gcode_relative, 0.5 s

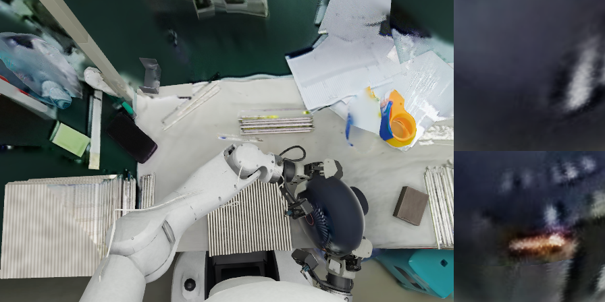R 148 -261 109, 96 -28 -2, -7 -29 96, 121. L 283 -231 109, -24 -94 -24, -22 30 -93, 121. Camera 248 44 904, 17 -1 -99, -7 -100 0

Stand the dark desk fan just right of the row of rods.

T1 G91 G1 X-3.5 Y1.9 Z-6.1 A-0.4 B-0.3 C-1.8 S120.5
T2 G91 G1 X0.7 Y-3.5 Z-6.3 A0.0 B-0.4 C-1.5 S120.3
